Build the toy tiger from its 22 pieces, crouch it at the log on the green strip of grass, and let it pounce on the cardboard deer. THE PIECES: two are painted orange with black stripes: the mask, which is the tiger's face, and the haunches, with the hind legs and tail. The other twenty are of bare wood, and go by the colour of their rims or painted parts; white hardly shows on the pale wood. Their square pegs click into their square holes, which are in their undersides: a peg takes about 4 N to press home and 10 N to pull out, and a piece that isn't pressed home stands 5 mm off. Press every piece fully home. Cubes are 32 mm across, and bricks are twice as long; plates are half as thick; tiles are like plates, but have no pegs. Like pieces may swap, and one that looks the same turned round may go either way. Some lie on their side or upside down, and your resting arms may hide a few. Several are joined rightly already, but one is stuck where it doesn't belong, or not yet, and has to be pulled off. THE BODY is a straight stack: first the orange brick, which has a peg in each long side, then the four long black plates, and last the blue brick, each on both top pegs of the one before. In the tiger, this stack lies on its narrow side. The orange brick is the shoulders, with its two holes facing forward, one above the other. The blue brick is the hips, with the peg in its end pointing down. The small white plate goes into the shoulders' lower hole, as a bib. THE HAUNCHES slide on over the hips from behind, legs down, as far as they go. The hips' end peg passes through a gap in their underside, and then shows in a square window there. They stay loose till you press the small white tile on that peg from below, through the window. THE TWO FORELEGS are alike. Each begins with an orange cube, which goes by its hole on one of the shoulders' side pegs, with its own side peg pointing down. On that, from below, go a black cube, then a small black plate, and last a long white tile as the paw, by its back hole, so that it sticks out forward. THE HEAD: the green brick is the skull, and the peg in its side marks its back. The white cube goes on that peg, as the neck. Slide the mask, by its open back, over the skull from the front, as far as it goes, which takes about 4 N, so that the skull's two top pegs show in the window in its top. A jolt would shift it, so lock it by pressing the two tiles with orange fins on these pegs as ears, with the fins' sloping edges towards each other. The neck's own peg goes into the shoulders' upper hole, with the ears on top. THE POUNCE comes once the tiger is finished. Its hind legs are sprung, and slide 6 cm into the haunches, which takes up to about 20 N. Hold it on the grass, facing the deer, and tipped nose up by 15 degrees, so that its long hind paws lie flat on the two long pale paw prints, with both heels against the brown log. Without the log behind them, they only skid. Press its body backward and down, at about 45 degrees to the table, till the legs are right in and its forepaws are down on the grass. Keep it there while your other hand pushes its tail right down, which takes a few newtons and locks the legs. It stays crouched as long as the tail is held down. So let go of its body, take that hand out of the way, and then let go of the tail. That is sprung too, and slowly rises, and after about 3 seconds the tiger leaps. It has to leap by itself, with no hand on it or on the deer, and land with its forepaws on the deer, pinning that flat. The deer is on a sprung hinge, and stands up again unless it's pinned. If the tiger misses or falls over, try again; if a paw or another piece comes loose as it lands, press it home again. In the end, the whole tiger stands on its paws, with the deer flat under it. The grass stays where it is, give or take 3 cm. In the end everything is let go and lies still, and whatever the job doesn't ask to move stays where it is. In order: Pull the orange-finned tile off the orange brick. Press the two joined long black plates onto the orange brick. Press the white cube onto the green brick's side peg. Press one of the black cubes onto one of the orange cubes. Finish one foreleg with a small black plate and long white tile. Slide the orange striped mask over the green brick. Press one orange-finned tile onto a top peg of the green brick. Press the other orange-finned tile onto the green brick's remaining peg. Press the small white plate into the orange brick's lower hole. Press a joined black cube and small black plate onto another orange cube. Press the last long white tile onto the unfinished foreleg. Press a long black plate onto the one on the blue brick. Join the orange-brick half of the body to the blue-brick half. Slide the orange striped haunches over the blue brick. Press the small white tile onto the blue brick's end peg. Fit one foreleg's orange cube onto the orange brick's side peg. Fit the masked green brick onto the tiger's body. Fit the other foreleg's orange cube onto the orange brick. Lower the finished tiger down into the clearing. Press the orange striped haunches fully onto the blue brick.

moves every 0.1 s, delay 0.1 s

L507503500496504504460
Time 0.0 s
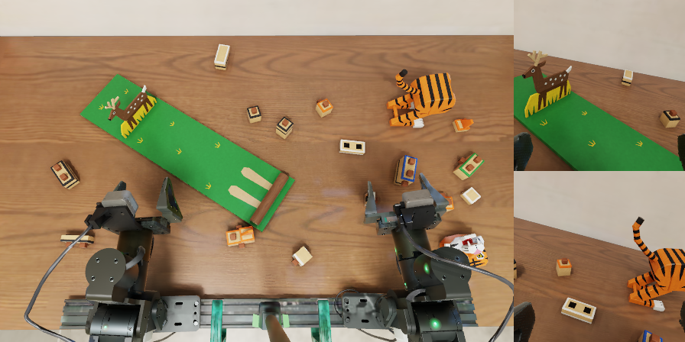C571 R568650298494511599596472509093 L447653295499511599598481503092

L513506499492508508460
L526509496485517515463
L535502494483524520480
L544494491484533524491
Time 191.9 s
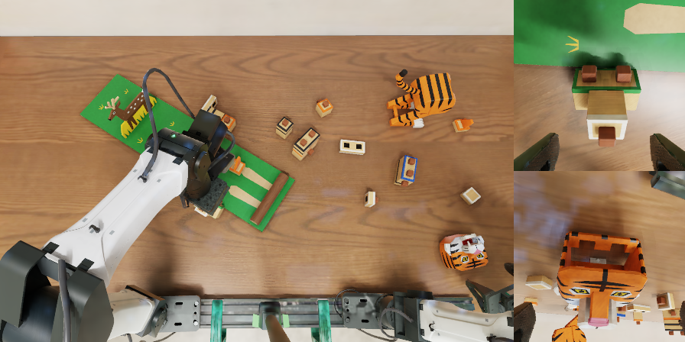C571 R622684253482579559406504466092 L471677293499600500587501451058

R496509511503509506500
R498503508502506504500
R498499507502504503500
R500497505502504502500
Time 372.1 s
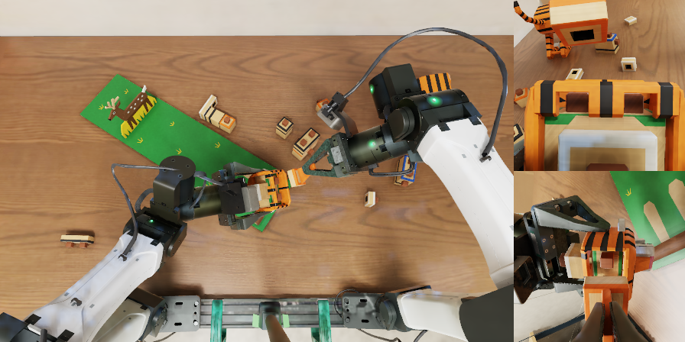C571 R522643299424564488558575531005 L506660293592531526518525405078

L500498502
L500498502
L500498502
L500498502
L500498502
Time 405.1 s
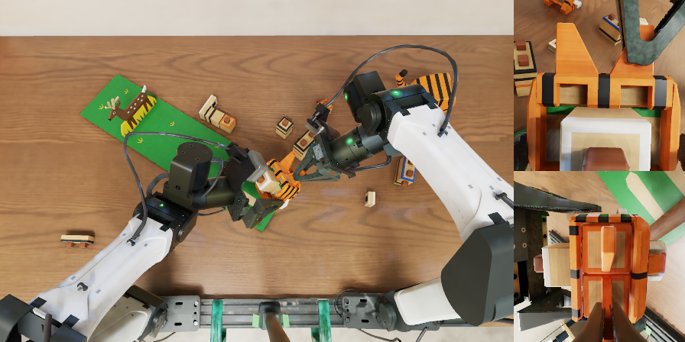C571 R519655298428565475566575507005 L508662296587543525540469414091

R494502512511492495495 L460485500499492507500
R484509518519482491495 L454485505498482515500
R475515523525474487495 L451487510497474522500
R467522526530468484495 L443491509497467528500
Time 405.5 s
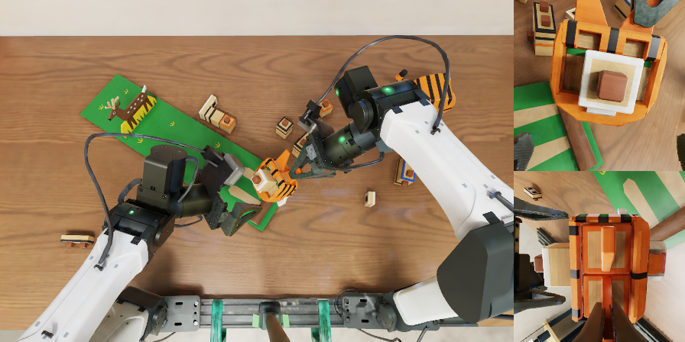C571 R516656300435571475568570522005 L495661291578556528553464423091

R465525527533466482495 L434495507496463531500
R461524528536464482495 L432494503497463530500
R459522528537463482495 L433492501498465529500
R458520527536464483495 L440491499500470525500
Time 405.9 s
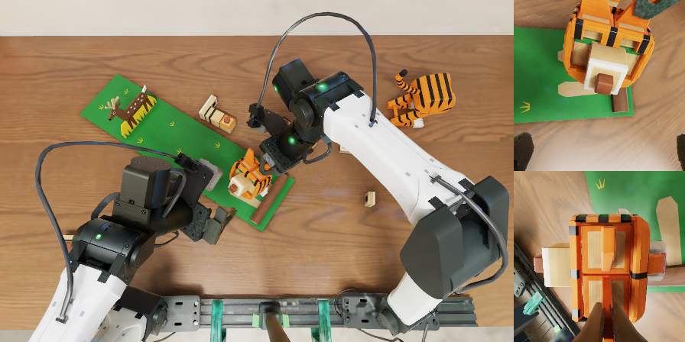C571 R501662305456587479560546565005 L479659286548577541581478446091

R457517526535466484495 L447491498501474522500
R461518523532471486495 L458491498501480517500
R464518521529474487495 L466492499501484514500
R480524519521484490495 L476493502502489510500
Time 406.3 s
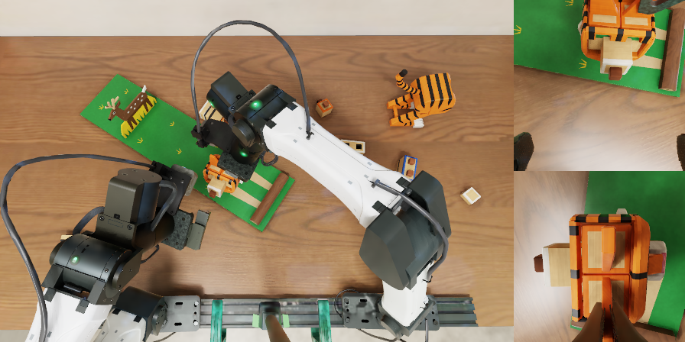C571 R485668308472596496534514593005 L466657283524585547593494464091

R491529518514491493495 L483494504502492507500
R501528514508497495495 L488495504501494505500
R508530509503499494495 L491495503500496504500
R508524507501500494495 L492495503500496503500
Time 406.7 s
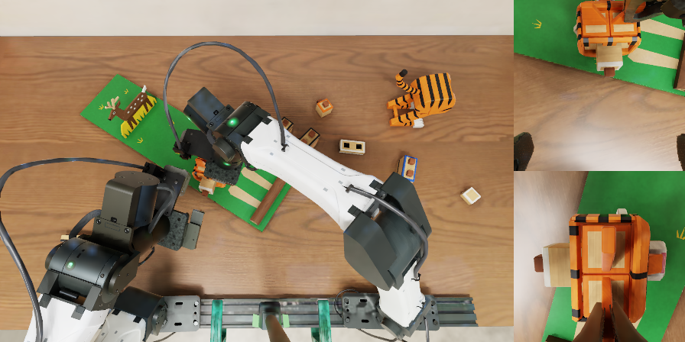C571 R479674310475597507523499597005 L463657283518585549595498469091

R506517506501500495495 L492496503500496503500
R505512507502500497495 L492497503500497503500
R504511507502500497495 L492497503500497503500
R505510506501500497495 L492497503500497503500
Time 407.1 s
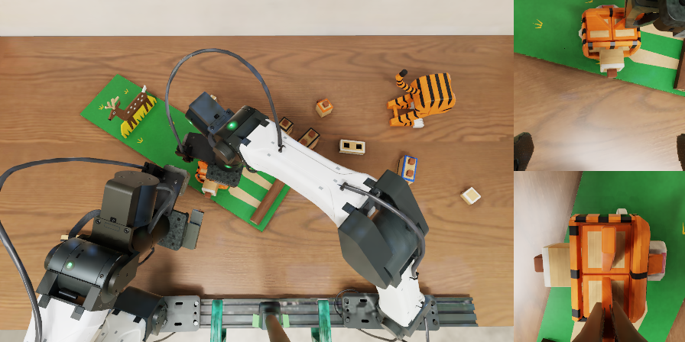C571 R480677310477597507523499597005 L463656283518585549595498469091

R504508507501500497495 L492497503500496503500
R504508506501500497495 L492497503500497503500
R504508507501501497495 L493497502500497503500
R504508507501501497495 L494498502500497503500
